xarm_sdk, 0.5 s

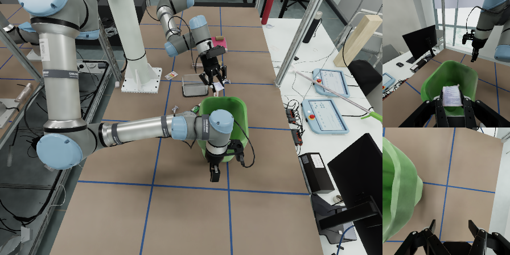R 486 -801 229, -4 -14 -99, 12 -98 13, 88. L 513 -437 355, 36 -63 -69, -87 -49 -1, 43. Camera 425 -1125 1021, -4 57 -82, 100 5 -1
right.set_servo_cartesian([485.9, -801.1, 229.3, 172.2, 3.1, 6.5])
right.set_gripper_position(850)
left.set_servo_cartesian([512.7, -437.4, 355.0, -179.5, -46.4, -61.1])
left.set_gripper_position(417)

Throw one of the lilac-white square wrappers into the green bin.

left.set_servo_cartesian([516.2, -463.9, 371.2, -180.6, -49.8, -60.3])
left.set_gripper_position(290)
